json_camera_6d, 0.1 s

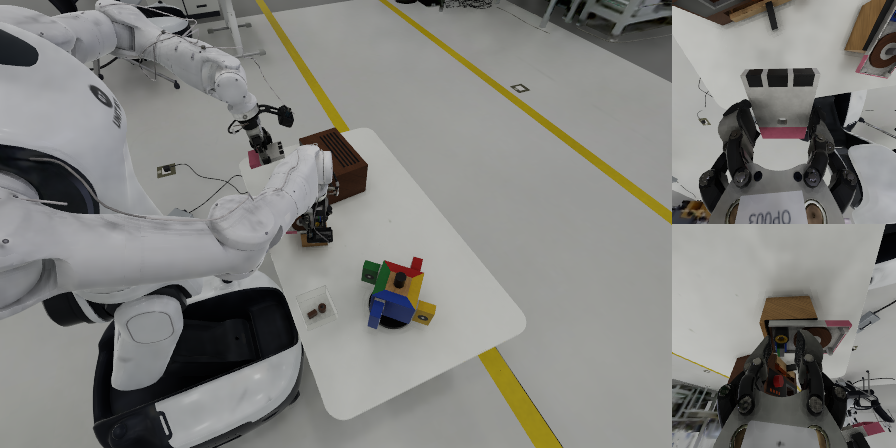R -61 -3 977, 0 55 84, -100 5 -3, 34. L -222 -224 1024, 20 57 80, 24 76 -60, 73. Camera 865, 0 -62 -78
{"right": {"position": [-0.061, -0.003, 0.977], "rotation": [0.057, 0.835, -0.548, -0.998, 0.047, -0.033], "gripper": 0.034}, "left": {"position": [-0.222, -0.224, 1.024], "rotation": [0.950, -0.311, -0.012, 0.240, 0.759, -0.605], "gripper": 0.073}}

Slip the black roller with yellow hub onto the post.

{"right": {"position": [-0.058, -0.018, 0.954], "rotation": [0.184, 0.834, -0.521, -0.982, 0.175, -0.067], "gripper": 0.045}, "left": {"position": [-0.222, -0.224, 1.024], "rotation": [0.950, -0.311, -0.012, 0.241, 0.760, -0.604], "gripper": 0.066}}
